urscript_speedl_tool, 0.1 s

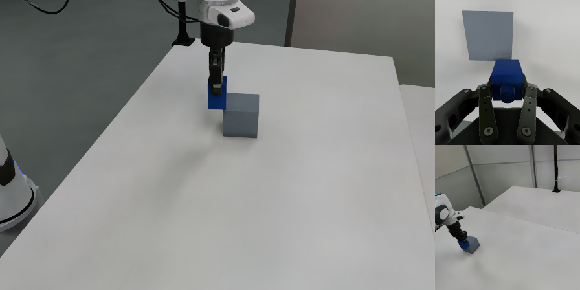R -2 471 849, 0 100 0, -7 0 -100, 45. Camera 617, 0 61 79, 100 0 0

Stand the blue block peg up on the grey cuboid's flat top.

speedl(in_tool([0.093, -0.054, 0.006, 0.00, 0.00, 0.00]), a=5)
rq_move(240)
